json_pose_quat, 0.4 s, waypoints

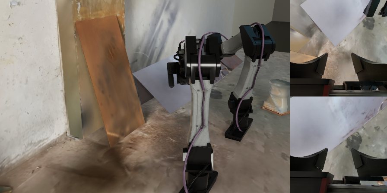R 280 -480 148, 64 -56 -52, -66 -75 -1, 87. L 266 -196 172, 57 -66 -49, -76 -65 0, 87. Camera -260 922 631, 50 -78 -39, -84 -54 -1
{"right": {"position": [0.280, -0.480, 0.148], "rotation": [0.170, 0.813, -0.311, 0.461], "gripper": 0.087}, "left": {"position": [0.266, -0.196, 0.172], "rotation": [0.208, 0.785, -0.361, 0.459], "gripper": 0.087}}

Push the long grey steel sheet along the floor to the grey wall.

{"right": {"position": [0.281, -0.481, 0.151], "rotation": [0.174, 0.812, -0.310, 0.463]}, "left": {"position": [0.266, -0.196, 0.168], "rotation": [0.206, 0.786, -0.362, 0.456]}}
